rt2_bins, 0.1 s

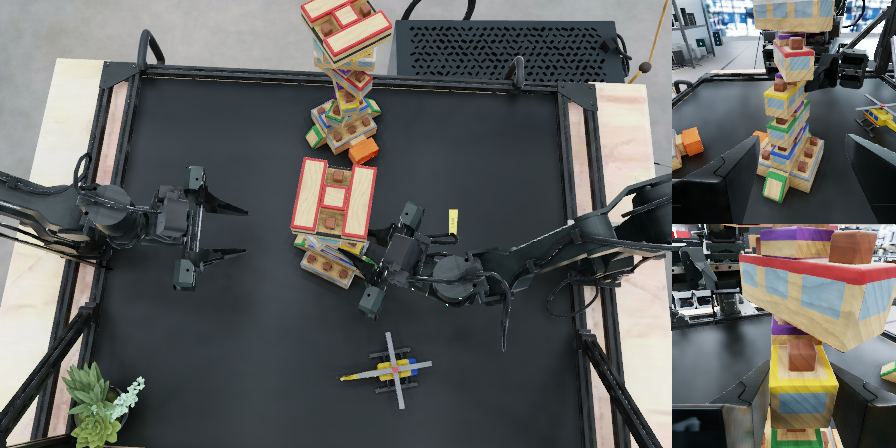R -15 -22 144, 38 91 -14, 92 -39 0, 31. L -13 151 169, 3 -98 -17, -100 -3 -2, 56. Camera -223 -13 959, 28 2 -96, 5 -100 0

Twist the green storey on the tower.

0 128 128 128 128 128 128 255 127 127 128 128 128 127 70
